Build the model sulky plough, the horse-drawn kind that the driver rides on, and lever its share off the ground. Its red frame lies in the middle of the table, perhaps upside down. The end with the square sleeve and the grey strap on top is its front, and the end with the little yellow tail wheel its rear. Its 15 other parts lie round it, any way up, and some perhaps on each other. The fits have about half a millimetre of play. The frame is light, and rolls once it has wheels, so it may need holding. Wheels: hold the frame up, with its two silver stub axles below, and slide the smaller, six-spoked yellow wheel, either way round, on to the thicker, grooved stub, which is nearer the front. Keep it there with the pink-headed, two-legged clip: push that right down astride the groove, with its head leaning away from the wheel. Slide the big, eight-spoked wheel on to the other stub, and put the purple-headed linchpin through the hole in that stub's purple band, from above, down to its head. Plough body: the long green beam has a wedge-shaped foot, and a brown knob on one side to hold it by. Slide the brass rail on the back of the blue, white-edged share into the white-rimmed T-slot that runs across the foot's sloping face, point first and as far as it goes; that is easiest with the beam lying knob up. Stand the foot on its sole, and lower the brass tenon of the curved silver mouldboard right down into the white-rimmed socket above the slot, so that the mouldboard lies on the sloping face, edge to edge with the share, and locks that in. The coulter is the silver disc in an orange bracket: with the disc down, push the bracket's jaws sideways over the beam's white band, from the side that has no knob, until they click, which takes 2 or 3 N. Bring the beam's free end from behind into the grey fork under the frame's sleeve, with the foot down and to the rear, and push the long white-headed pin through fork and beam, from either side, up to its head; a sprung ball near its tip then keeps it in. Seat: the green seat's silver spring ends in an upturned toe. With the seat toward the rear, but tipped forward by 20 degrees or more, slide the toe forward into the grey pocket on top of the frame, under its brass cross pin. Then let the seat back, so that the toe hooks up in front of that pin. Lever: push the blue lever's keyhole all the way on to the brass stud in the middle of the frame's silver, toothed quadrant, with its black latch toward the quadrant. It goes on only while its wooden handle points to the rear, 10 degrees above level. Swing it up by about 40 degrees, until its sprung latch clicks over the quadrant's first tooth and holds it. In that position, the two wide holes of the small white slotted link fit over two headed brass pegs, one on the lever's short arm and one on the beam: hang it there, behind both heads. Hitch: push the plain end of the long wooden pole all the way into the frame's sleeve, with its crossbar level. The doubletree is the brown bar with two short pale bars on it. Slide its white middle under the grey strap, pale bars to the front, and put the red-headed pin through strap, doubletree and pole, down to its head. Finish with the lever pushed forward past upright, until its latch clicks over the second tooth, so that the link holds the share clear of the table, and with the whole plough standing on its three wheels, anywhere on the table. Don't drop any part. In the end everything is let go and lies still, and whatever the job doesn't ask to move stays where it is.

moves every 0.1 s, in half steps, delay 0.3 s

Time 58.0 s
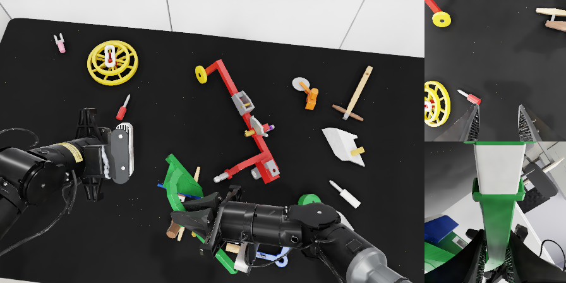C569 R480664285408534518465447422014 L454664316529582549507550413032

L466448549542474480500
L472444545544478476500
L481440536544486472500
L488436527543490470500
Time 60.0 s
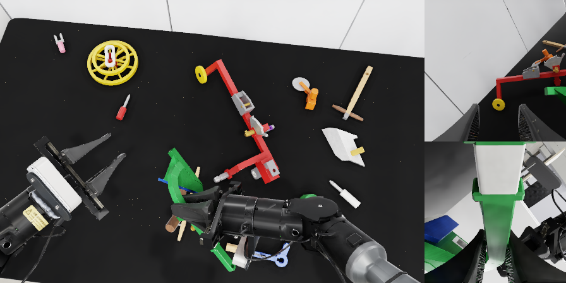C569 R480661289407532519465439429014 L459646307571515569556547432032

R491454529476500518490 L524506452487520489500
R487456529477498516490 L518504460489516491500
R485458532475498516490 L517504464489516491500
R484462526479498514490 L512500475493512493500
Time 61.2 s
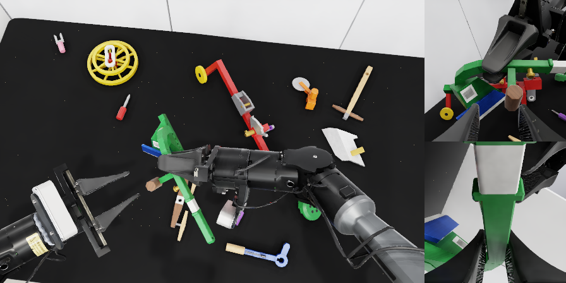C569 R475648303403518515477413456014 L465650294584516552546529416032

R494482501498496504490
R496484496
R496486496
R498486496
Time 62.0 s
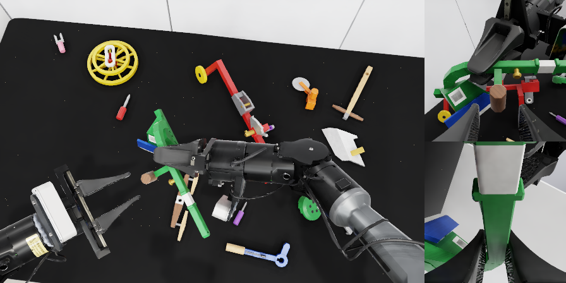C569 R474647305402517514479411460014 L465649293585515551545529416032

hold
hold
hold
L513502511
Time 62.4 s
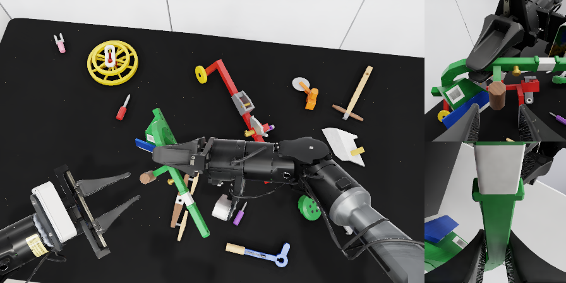C569 R473646305402516513480411459014 L465649293585515551545529416032

L524504518
L526504524
L518502522502500500500
L516498521
L518498518
L518496518
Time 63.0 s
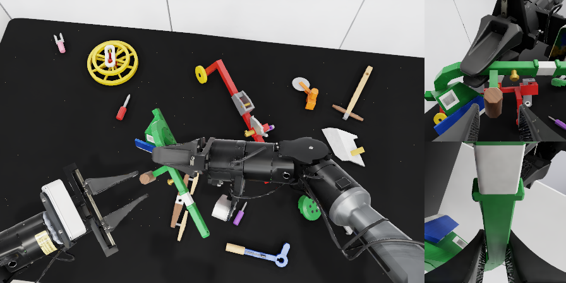C569 R473646304402516513480411459014 L468650294585515550545528415032

L514496517
L513498515
L513498515
L516498517
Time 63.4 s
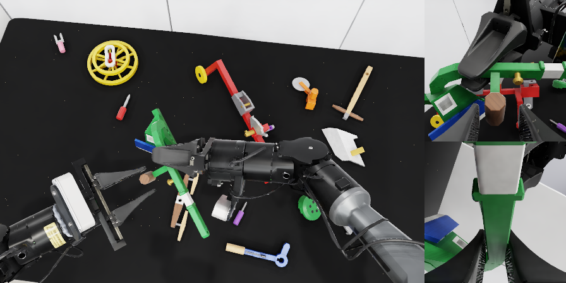C569 R473646304402516513480411459014 L471651296585515550545527415032

L511496515
L507496511
L503496508
L503496508
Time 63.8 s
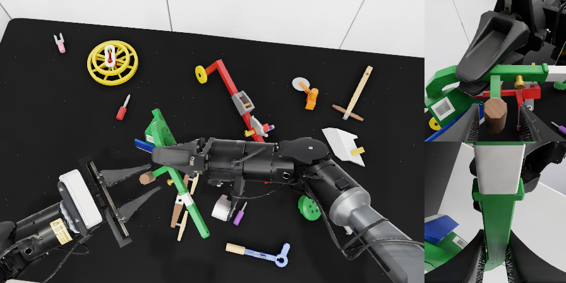C569 R473646304402516513480411459014 L473651297585515550545527415032

L503496508
L503496508
L503496506
L502498504
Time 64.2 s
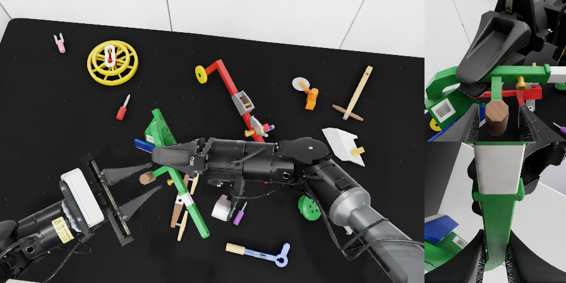C569 R473646304402516513480411459014 L473651298585515550545527415032

hold
hold
hold
L500500500502500500468
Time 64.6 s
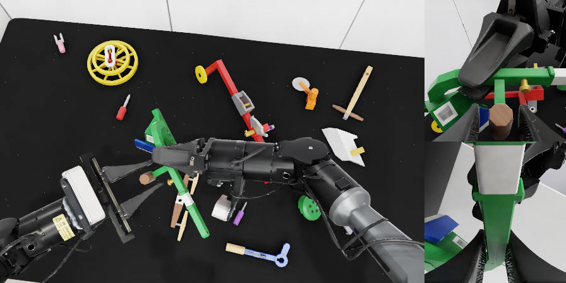C569 R473646304402516513480411459014 L473651299585515550545528415032

L500500500502500500468
L500500498500500500483
L498500500500498500485
L498500500500498500485
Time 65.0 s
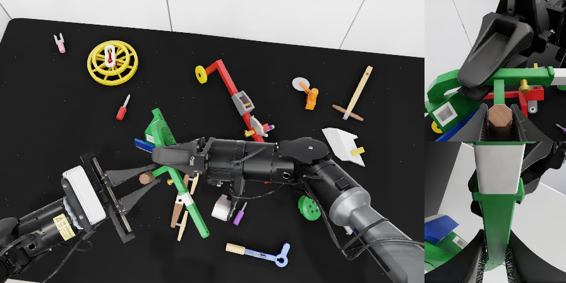C569 R473646305402516513480411459014 L474651299585515550545529415017

L498500500500500500485
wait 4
R500500500500500500514
R500500500500500500512
R500500500500500500509
R502504502 L502496498
R502504504 L502496498
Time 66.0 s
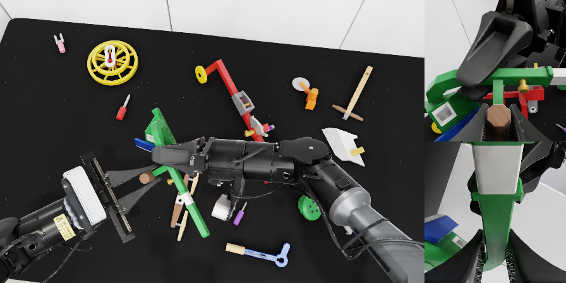C569 R473645304402515513481411459020 L474651299585515550545529415016

R502504504 L502496498
R502504502 L502496498
R500504504 L502496498
R510502501 L502496498
R520502500 L502496498
R534500497 L502496498
R542498496
R542500494
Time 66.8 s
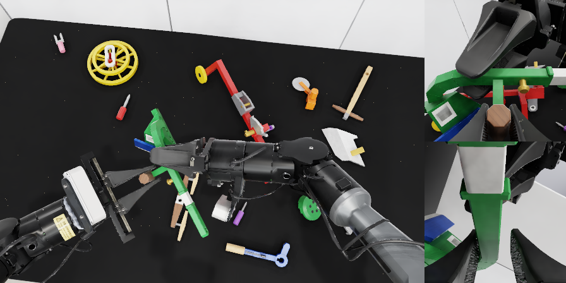C569 R473645304402515513481411459025 L473651299585515550545529415016

R528502493
R522504494
R522506494
R524506494
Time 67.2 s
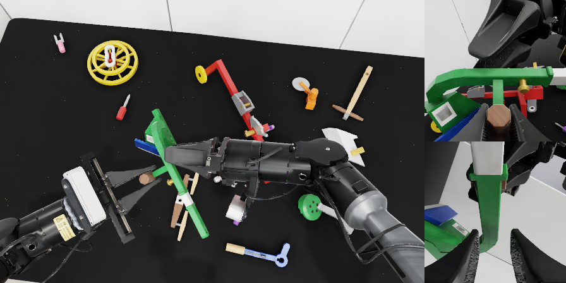C569 R479643304402514514481411458025 L474651298585515550545529415016

R522508494
R522506494
R522508496
R518508496
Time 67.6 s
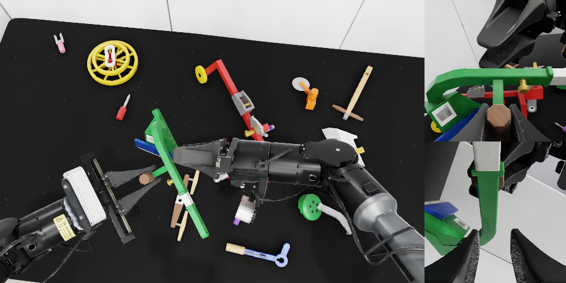C569 R482643303402514514481411458025 L474651298585515550545529415016

R512508497
R508508497
R506508497
R506508497
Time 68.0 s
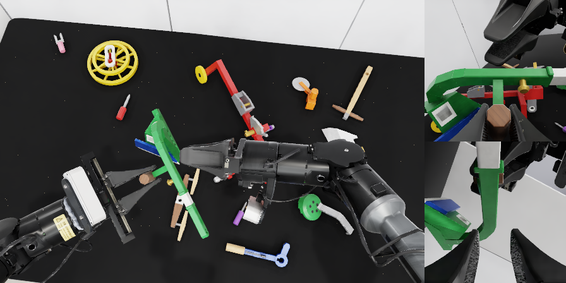C569 R484642303402514514482411458025 L474651298585515550545529415016

R506508497
R504508498
R502504498
hold
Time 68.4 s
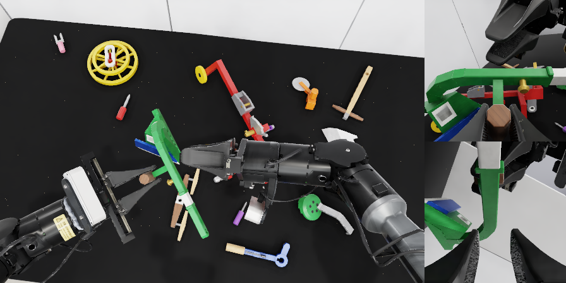C569 R485643303402514513481411458025 L474651298585515550545529415016

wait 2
L482516520496492504490
L463532538491486507490
L454542548487484509490
L448548549483484510490
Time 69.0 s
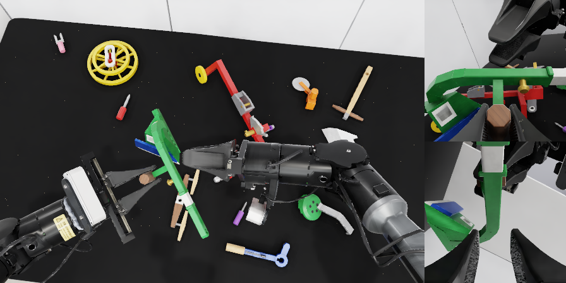C569 R485643303402515513481411459025 L473651299585515550545529415016

L446548545483484510490
L446544543485486507490
L443544537482486506490
L439544536482486506490
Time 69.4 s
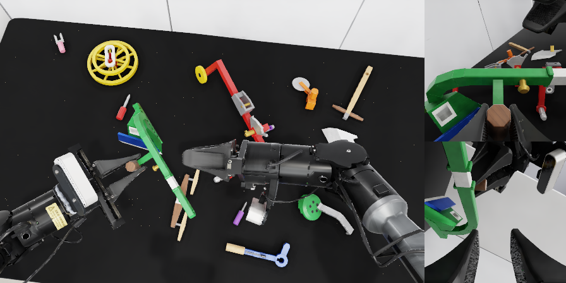C569 R485643303402515513481411459025 L465658306579523558552525419016

L441544532482486506490
L438544528482486504490
L434546524482486504490
L436544522482486502490
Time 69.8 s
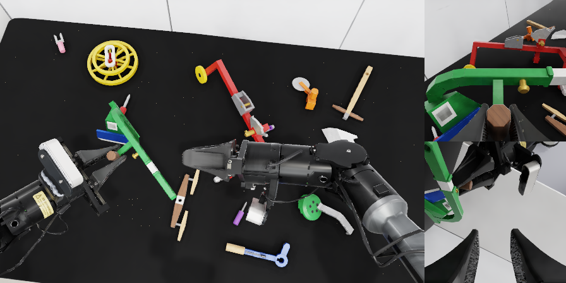C569 R485643303402515513481411459025 L455665313571531563560519422016

L433544516480486502490
L433544512480486500490
L437542510482486500490
L458530506486490499490
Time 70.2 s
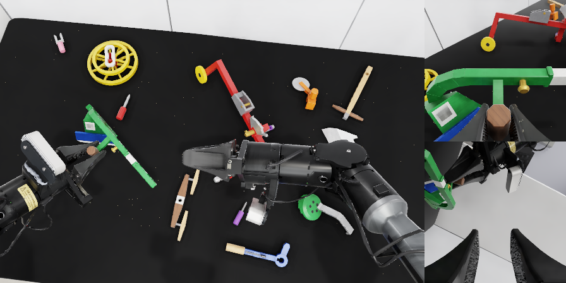C569 R485643303402515513481411459025 L443672317564539566567513427016

L466524501488492499490
L468522499490494499490
L468524497490494499490
L472522499490494499490
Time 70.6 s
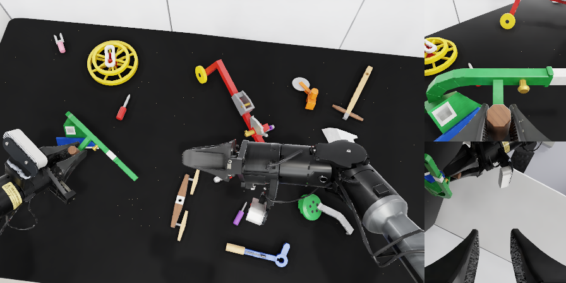C569 R485643303402515513481411459025 L433678319558545567573507432016

L478518498492496499490
L482516498494498499490
L484514498494498499490
L486514497494498499490
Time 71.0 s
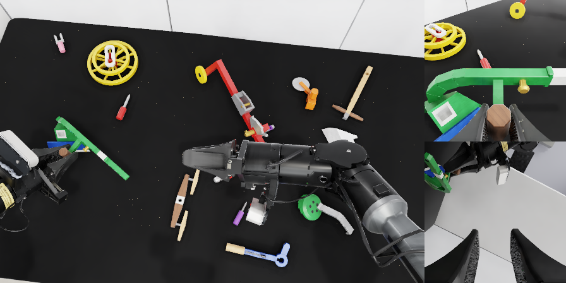C569 R485643303402515513481411459025 L428680319556548568576504435016

L486514497494498499490
L488512499494498499490
L494510499
L498508498
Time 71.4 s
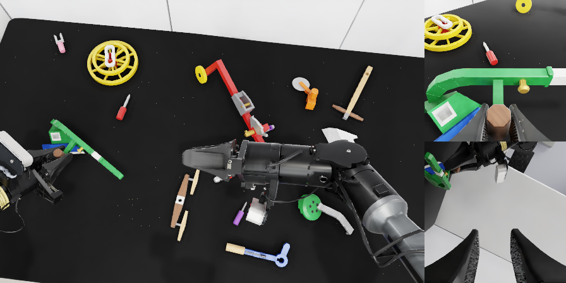C569 R485643303402515513481411459025 L425682319554550568577502437016

L500506498
L500506498
L502506498
L502506498
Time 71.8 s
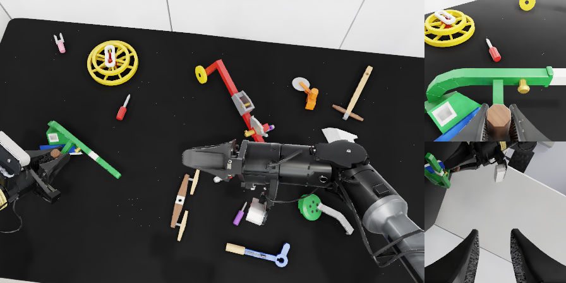C569 R485643303402515513481411459025 L424683319554550568578501438016

L500504498
hold
hold
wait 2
L502506500
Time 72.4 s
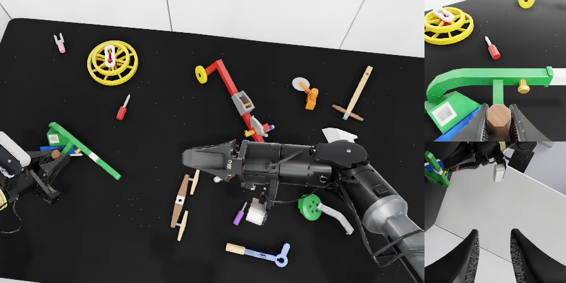C569 R485643303402515513481411459025 L424683319554551567578500437016

L502512502502500498490
L502516502
L502516500
L502516498
L504518496
L504512496
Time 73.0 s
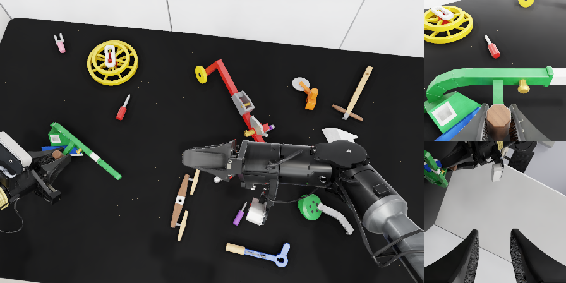C569 R485643303402515513481411459025 L424685319555551567577500437016

L504508496
L504504496
L504504496
L504504496
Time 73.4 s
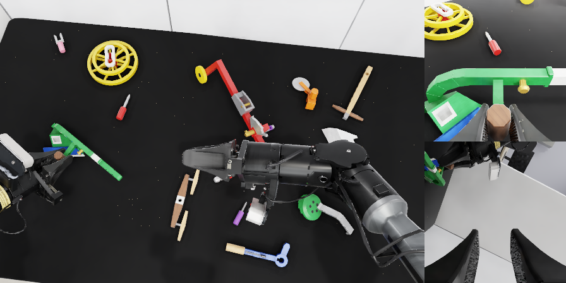C569 R485643302402515513481411459025 L424687319555550567578500437016

L504504496
L504502496
L504502498
hold
hold
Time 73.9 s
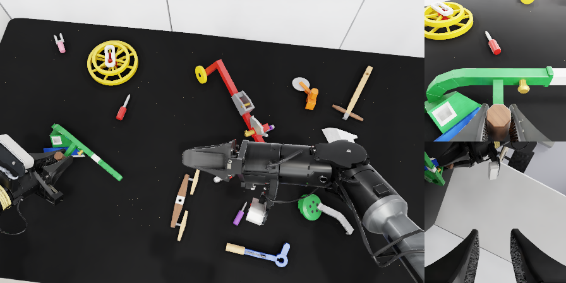C569 R485643302402515513481411459025 L424687319554550567578500437016

L500502498500500498514
L500502498500500498514
L500502498498500500511
L498506498
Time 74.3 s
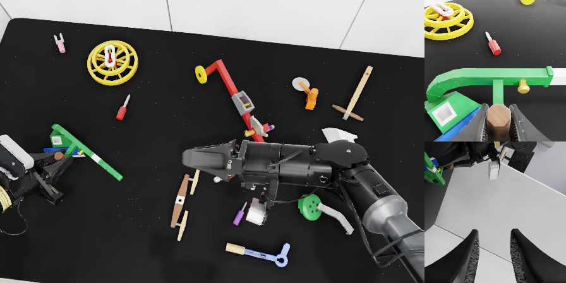C569 R485643302402515513481411459025 L424687319554550568578500437016

L496508498
L496508498
L496506498
L498506498
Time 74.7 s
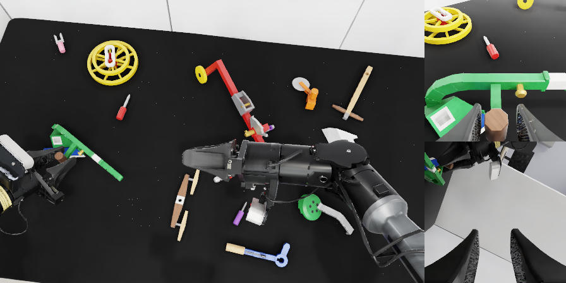C569 R485643302402515513481411459025 L424686319556548568578499437028

L498504498
L491492489
L484482477
L473468464
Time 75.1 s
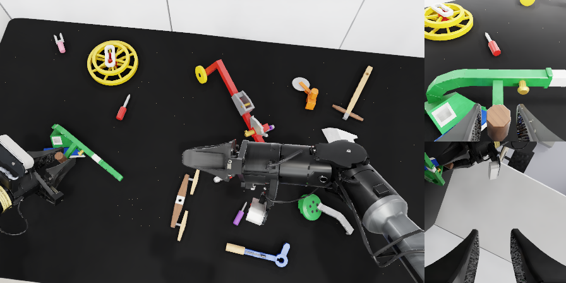C569 R485643302402515513481411459025 L424687319555549568578499438028

L472456454
L485464465
L498480480
L505490491
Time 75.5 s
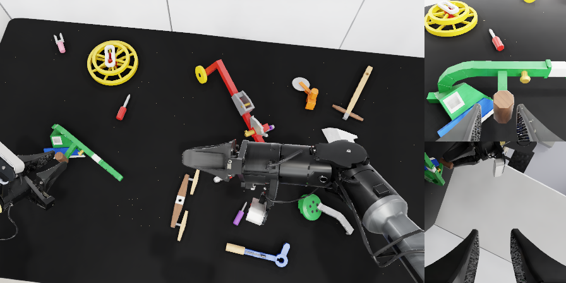C569 R485643302402515513481411459025 L420684316553551568579501438028

L506492497
L506492497
L506492497
L504494500
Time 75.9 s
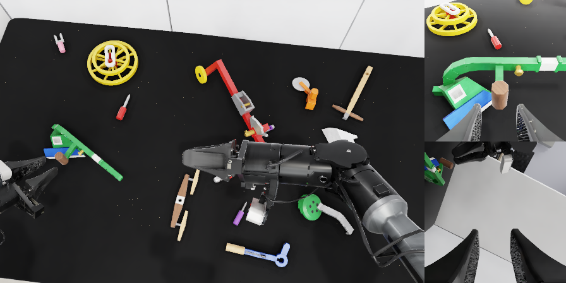C569 R485643302402515513481411459025 L418682312553551567578500438028

L504496500
hold
hold
hold
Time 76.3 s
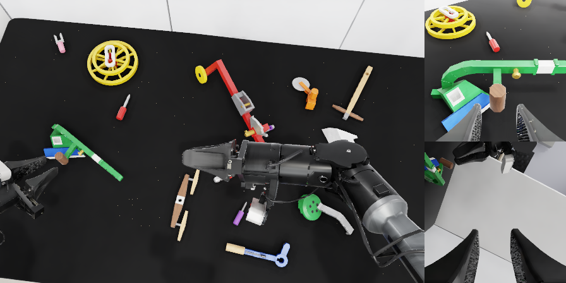C569 R485643302402515513481411459025 L418681312555550567578500437028

hold
R503506530500516496511
R506512560499532492511
R514518583499546488505
R519520593499550488500
R524518588497550488500
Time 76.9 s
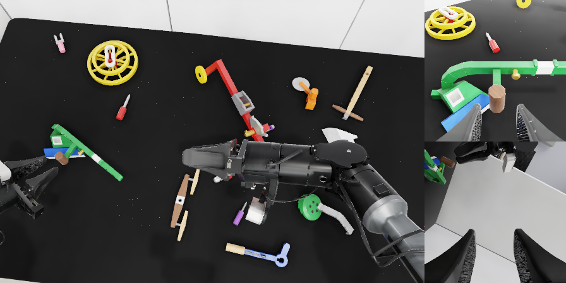C569 R486644304403516516479411459033 L419681312555550567578500437028

R530518584497550488500
R536518581497550486500
R541518576497550486500
R547520570495550486500
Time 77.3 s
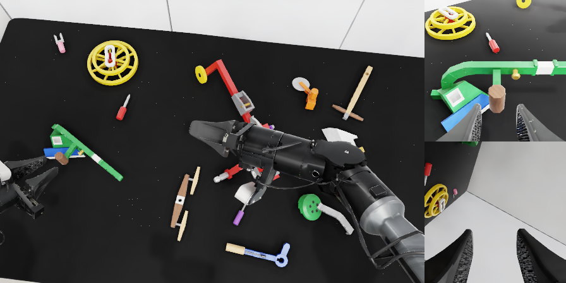C569 R489648316410523538464412468036 L419681312555550567578500437028

R550520566493548485500
R556522557491548485500
R559522551491548485500
R562526540489548485500
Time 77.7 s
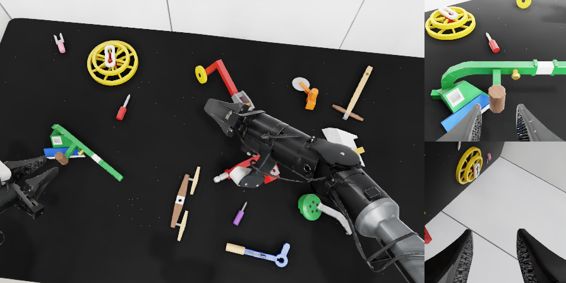C569 R497653329429533562448416485036 L419681312555550567578500437028

R565528534488546483500
R569530526486544483500
R570530518484544483500
R569530508484544481500
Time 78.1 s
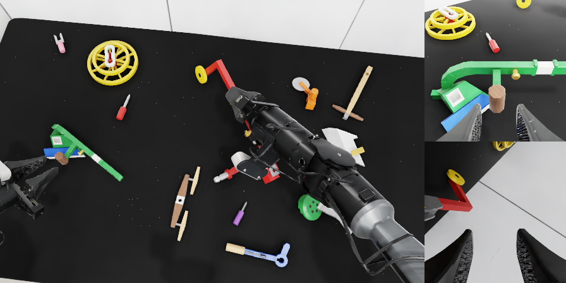C569 R507659336450543575439421505036 L419681312555550567578500437028

R568528502484544481500
R570528493482544482500
R571528487480542482500
R570528475478542482500
